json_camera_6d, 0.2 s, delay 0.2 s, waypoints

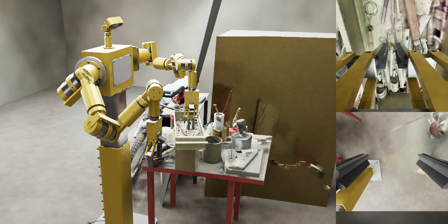R -60 242 1487, 0 94 35, -35 33 -88, 91. L 138 90 1906, -1 96 27, -100 -2 4, 16. Camera 985, 0 -94 -34
{"right": {"position": [-0.060, 0.242, 1.487], "rotation": [0.937, 0.120, -0.328, -0.349, 0.331, -0.876], "gripper": 0.091}, "left": {"position": [0.138, 0.090, 1.906], "rotation": [-0.040, 0.273, -0.961, -0.999, -0.018, 0.037], "gripper": 0.016}}

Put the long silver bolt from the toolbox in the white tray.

{"right": {"position": [-0.060, 0.242, 1.487], "rotation": [0.937, 0.120, -0.328, -0.349, 0.332, -0.876], "gripper": 0.091}, "left": {"position": [0.140, 0.089, 1.910], "rotation": [-0.037, 0.273, -0.961, -0.999, -0.011, 0.036], "gripper": 0.015}}
